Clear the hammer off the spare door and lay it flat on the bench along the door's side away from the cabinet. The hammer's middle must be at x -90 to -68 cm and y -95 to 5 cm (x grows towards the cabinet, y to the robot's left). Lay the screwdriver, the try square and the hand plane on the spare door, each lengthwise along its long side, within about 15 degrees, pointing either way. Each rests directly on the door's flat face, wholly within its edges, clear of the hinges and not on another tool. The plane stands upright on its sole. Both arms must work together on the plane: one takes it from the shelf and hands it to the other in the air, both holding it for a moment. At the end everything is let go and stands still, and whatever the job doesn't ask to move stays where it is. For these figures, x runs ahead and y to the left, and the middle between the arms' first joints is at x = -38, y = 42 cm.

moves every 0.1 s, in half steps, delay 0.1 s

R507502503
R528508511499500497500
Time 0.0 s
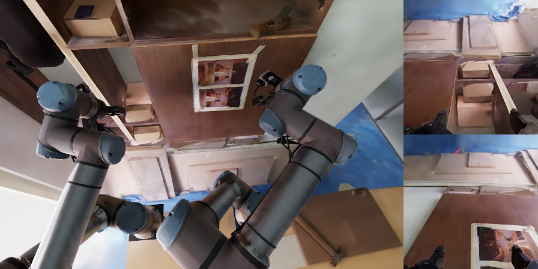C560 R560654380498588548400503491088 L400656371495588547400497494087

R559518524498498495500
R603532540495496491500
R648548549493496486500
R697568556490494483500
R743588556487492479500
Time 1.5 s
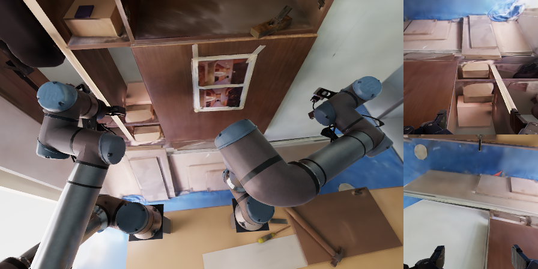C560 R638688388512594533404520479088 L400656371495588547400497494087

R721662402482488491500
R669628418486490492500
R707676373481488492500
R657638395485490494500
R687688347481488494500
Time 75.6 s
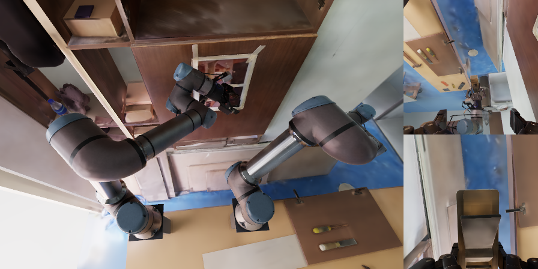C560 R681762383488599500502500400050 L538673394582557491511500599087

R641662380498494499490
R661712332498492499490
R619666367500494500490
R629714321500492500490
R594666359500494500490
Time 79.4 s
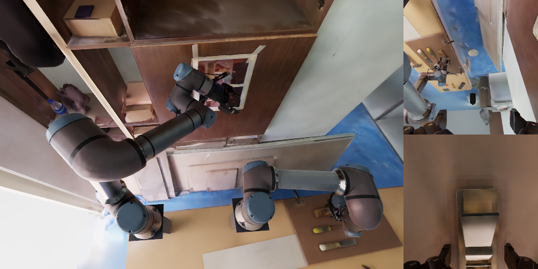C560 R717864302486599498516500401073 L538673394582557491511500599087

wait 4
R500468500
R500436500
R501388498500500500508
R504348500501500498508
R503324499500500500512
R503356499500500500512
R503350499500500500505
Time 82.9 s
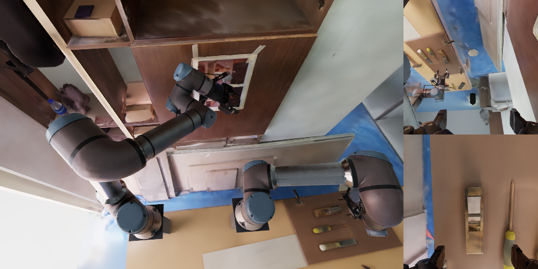C560 R718824302485599498516500401087 L538673394582557491511500599087

done
